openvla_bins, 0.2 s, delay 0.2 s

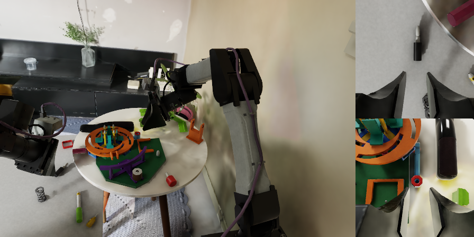R -113 18 860, -90 43 1, -25 -55 80, 30. L -378 149 726, 14 32 94, 95 21 -22, 31. Camera 560, 11 -83 -55

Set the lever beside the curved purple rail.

123 135 132 129 129 128 87 129 131 136 126 130 128 93
